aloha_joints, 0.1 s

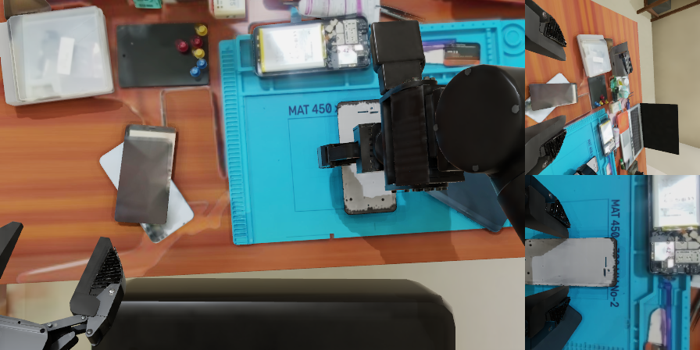R joints -28 -3 28 -44 -45 60 -27, 340 -127 18, -1 0 -100, 7 -100 0, 72. L joints 47 16 -2 -116 10 8 -1, 260 224 199, 79 -15 -59, -17 -99 2, 82. Camera 298 21 703, 2 0 -100, 0 -100 0
[0.828, 0.280, -0.041, -2.023, 0.174, 0.142, -0.013, 1.00, -0.486, -0.045, 0.482, -0.761, -0.789, 1.045, -0.466, 0.88]

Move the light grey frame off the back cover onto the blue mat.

[0.828, 0.280, -0.041, -2.023, 0.174, 0.142, -0.013, 1.00, -0.514, -0.030, 0.501, -0.685, -0.764, 1.006, -0.423, 0.83]
